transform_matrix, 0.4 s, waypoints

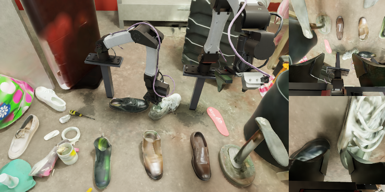R 71 25 67, -30 14 -94, 45 89 -1, 51. L 309 344 502, 39 8 -92, 20 -98 0, 86. Camera 866 121 1019, -66 -12 -74, -19 98 0
right matrix: -0.838 0.454 -0.302 0.071 0.430 0.891 0.145 0.025 0.335 -0.008 -0.942 0.067; gripper: 0.051
left matrix: 0.900 0.197 0.390 0.309 0.180 -0.980 0.081 0.344 0.398 -0.003 -0.917 0.502; gripper: 0.086

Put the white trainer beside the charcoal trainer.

right matrix: -0.847 0.453 -0.279 0.077 0.413 0.890 0.191 0.039 0.335 0.046 -0.941 0.068; gripper: 0.000
left matrix: 0.900 0.196 0.389 0.309 0.178 -0.981 0.081 0.344 0.397 -0.004 -0.918 0.501; gripper: 0.087
